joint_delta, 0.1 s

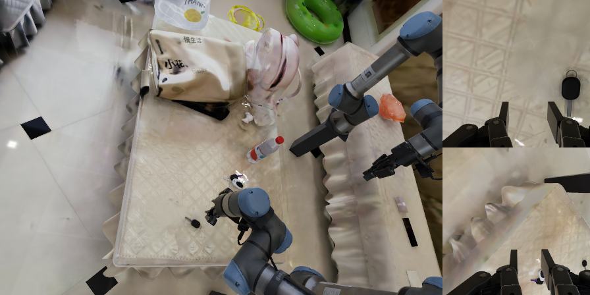R joints 20 -82 -107 -60 79 -64, 1 -20 324, 7 41 -91, 14 90 42, 26. L joints -98 -88 -135 -42 86 167, 373 365 71, 9 -8 -99, -7 99 -9, 42. Camera 544 692 945, -6 -53 -84, -77 -52 38

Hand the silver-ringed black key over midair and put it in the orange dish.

R500500500500500500499 L564462496482539544501
